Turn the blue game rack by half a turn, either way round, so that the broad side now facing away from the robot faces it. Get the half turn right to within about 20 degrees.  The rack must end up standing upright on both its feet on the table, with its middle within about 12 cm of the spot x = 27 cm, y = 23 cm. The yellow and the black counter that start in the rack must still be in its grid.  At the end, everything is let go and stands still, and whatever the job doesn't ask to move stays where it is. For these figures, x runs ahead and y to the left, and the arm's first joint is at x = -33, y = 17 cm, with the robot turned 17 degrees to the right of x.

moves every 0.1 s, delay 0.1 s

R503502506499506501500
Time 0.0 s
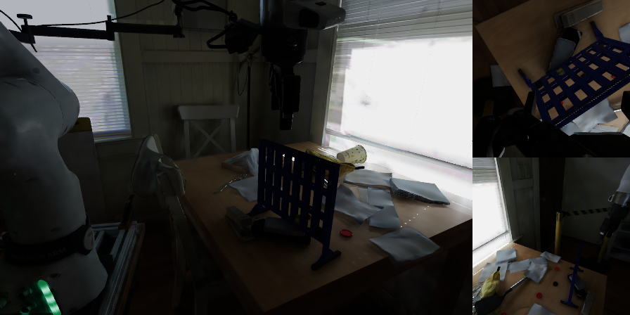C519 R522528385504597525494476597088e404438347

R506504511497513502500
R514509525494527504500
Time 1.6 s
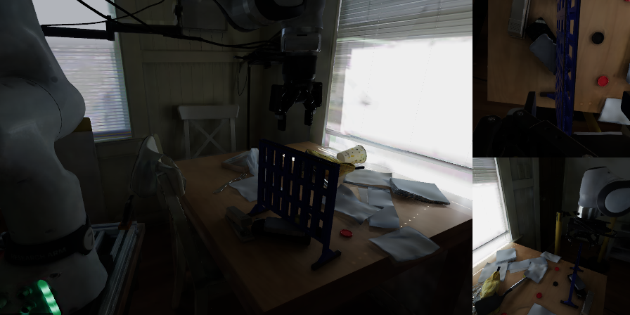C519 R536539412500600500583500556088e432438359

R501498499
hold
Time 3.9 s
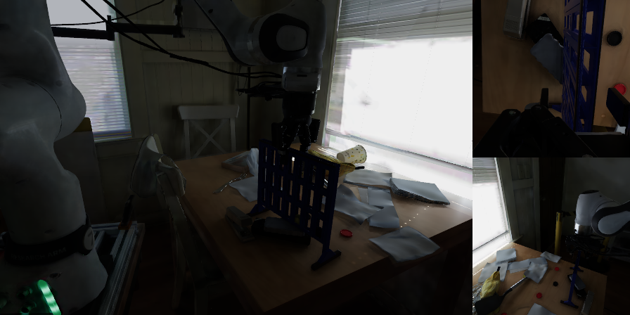C519 R536559410497600498583503556058e441440360

R499503499501500498460
R499502499500500498460
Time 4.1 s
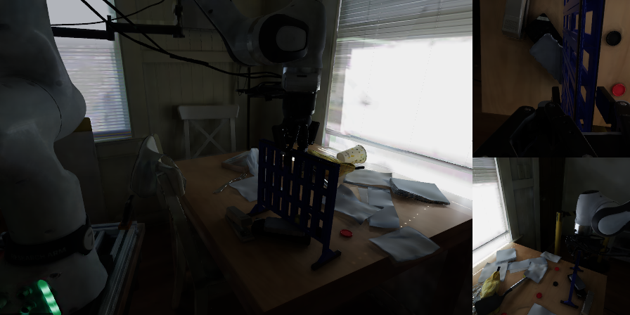C519 R536559410498600499583502556037e441440360

R499501499500500498467
R499499498500500499477
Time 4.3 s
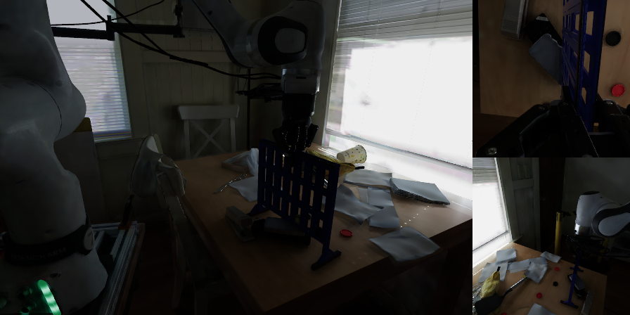C519 R536560410499600499583502556020e441440360

R499499498500500499482
R499499499500500500482
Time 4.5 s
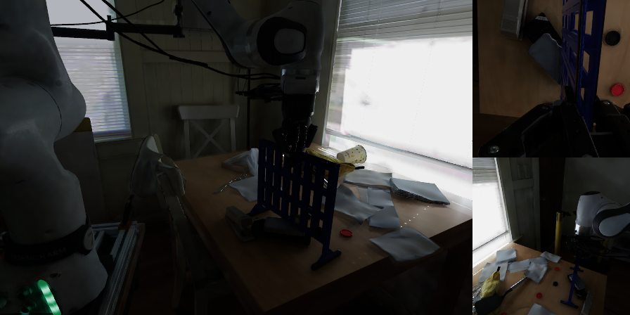C519 R536560410499600499583501556017e441440360

R499499499500500500482
hold
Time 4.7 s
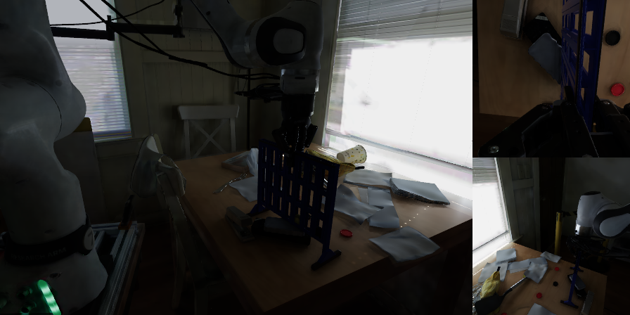C519 R536560410500600499583501556017e441440360

hold
hold
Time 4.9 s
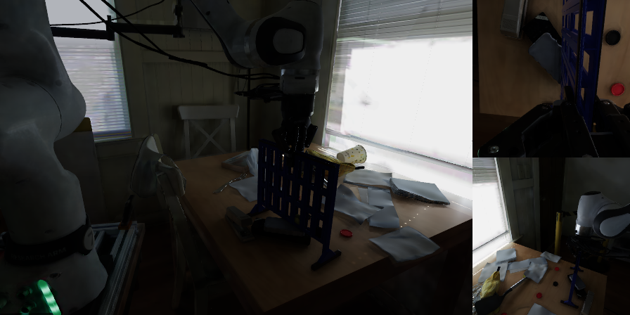C519 R536560410500600499583501556017e441440360

hold
R500493500
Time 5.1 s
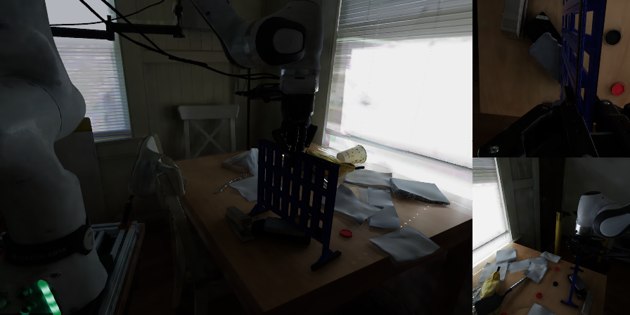C519 R536560410500600499583501556017e440440360

R500487501
R499469501
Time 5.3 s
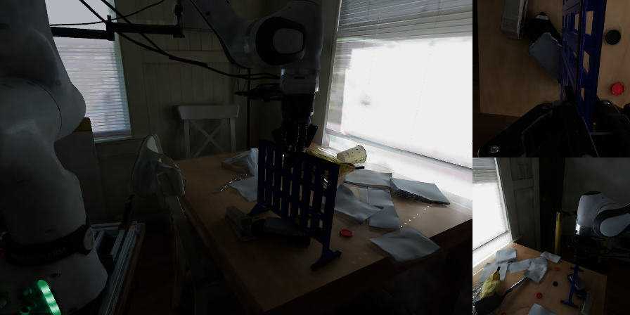C519 R536559409500600499583501556017e440440360

R499452501
R498438502
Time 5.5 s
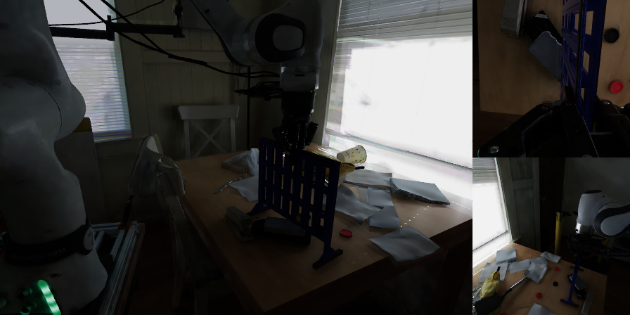C519 R536557409501600499583500555017e439439360

R499430503
R498448504
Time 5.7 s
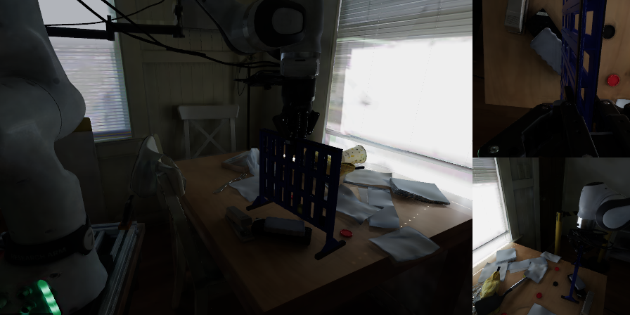C519 R536549409501600498584500555017e435439360

R498468505502499502490
R498486505502499503490
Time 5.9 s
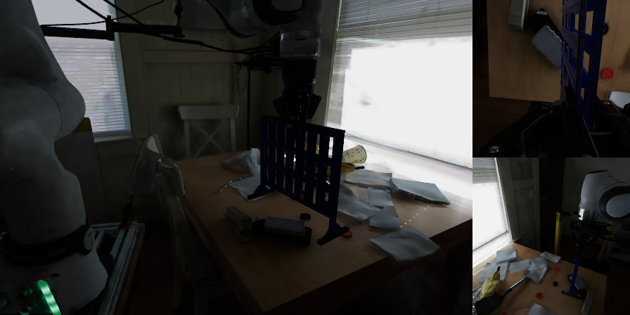C519 R536540408502600498584499554017e431438359

R498496505502498504490
R499498505502498504490
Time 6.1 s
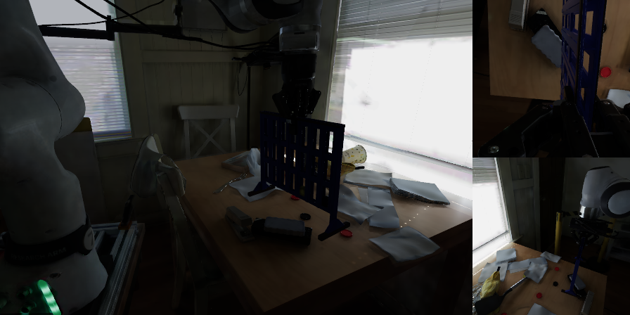C519 R536539408503600498584499554017e430438359

R500497506502498504490
R501497505501499503490
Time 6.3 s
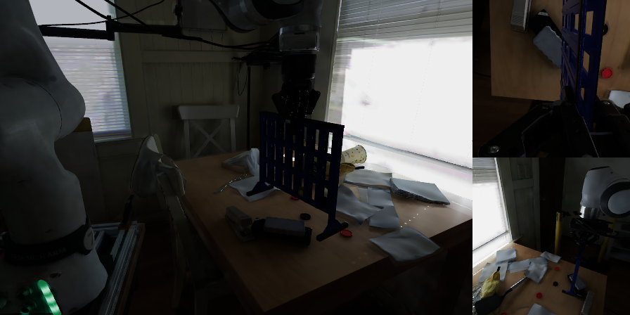C519 R535539408502600498584500555017e430438359

R503497505
R503499504
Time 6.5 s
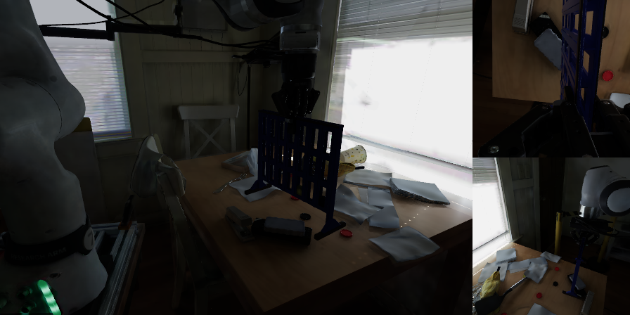C519 R535538409500600498584501555017e430438359

R502500502
hold
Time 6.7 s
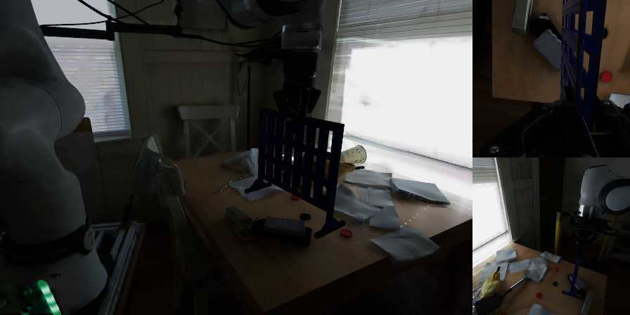C519 R536538409500600499583501555017e431438359

hold
hold
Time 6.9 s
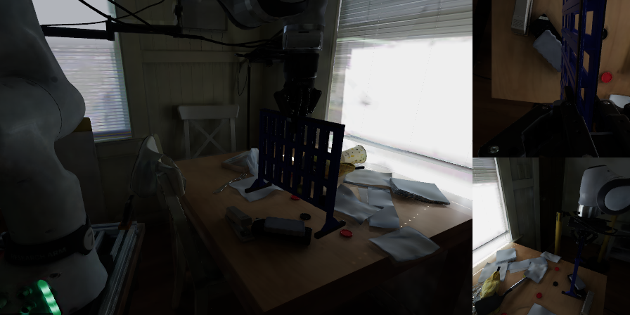C519 R536538410499600499583501555017e432438359

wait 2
R500499500
R500499501500499499490
R502499502500493499490
R503500503500487500490
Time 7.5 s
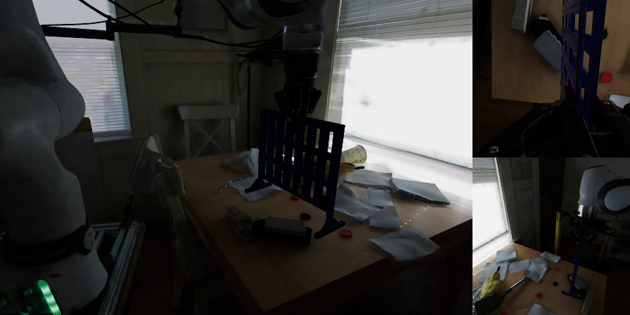C519 R536538410499600499583501556017e432438359

R506500505500476500490
R508500506500466500490
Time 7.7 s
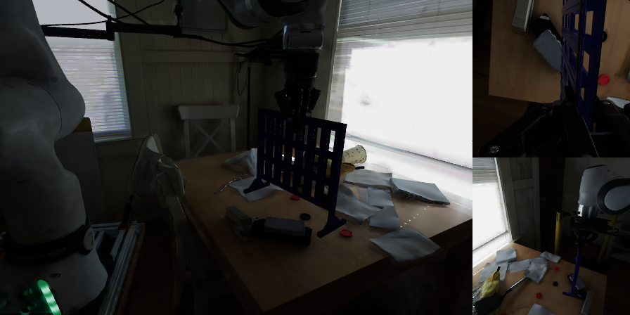C519 R536538410499600499579501562017e432438359

R511501508500455500490
R513502509500448500490
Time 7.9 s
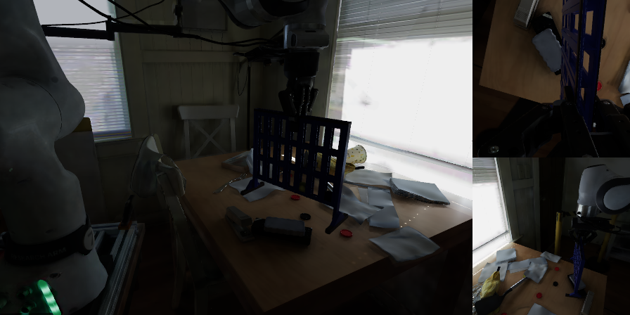C519 R537538411500600499566501575017e433438359

R514502509499443500490
R515502509499440500490
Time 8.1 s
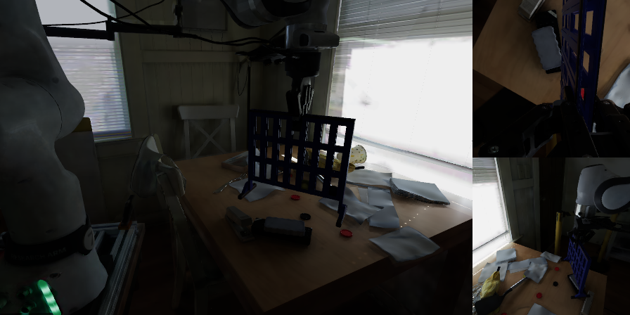C519 R538538413500600500544500590017e434439360

R516502508499439499490
R518502507498438499490
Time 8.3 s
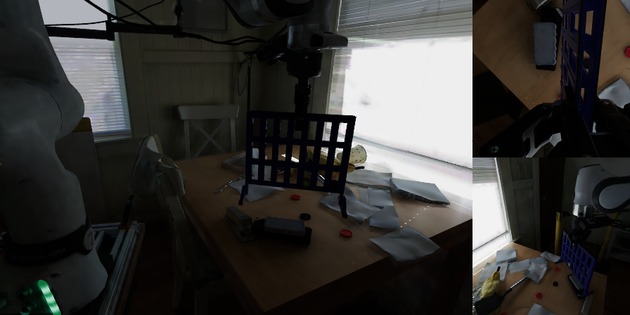C519 R539538415500600501515499599017e436439360

R518502506498438499490
R518502506498438499490
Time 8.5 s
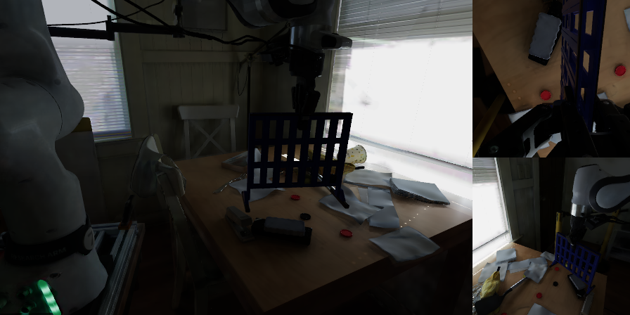C519 R540538417500600501483499599017e439439360

R518502507498438498490
R519502507498438498490
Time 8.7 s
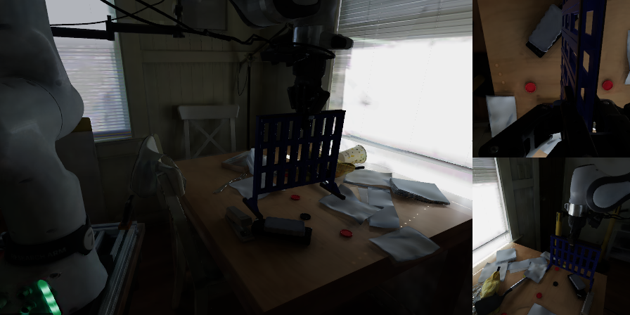C519 R542538418500600502453498588017e441440361

R518502507498438498490
R517501507498438498490
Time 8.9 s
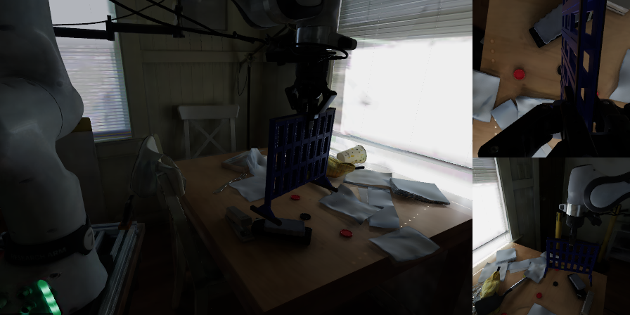C519 R544538419500600502428499569017e443441361

R516501506498438498490
R515501506498438498490
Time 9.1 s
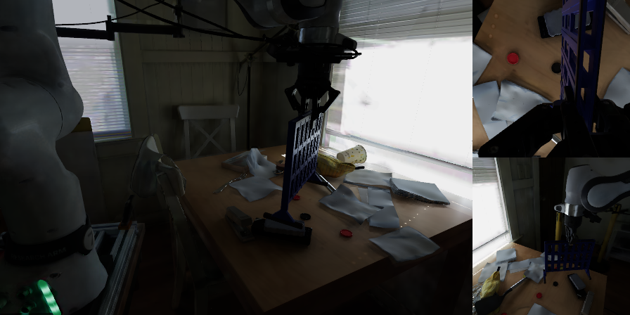C519 R545538421500600502410499543017e445441362

R513501504498439498490
R511501503498440498490
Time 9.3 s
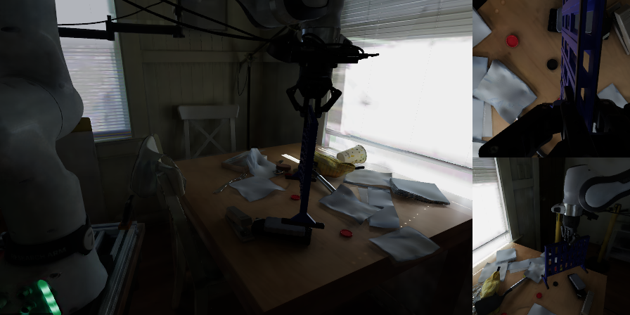C519 R546538422500600502401499513017e447442362

R510504500499446498490
R509507499499453498490
